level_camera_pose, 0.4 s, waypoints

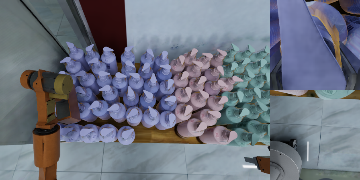R 475 520 -70, -4 100 2, 100 4 3, 84. L -239 559 131, 0 100 0, -32 0 95, 32. Camera 750, 2 93 36, 100 -2 0
R619630233496600502600504503084 L440640283500600500468500595032

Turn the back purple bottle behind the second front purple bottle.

L441638283500600499548501588021
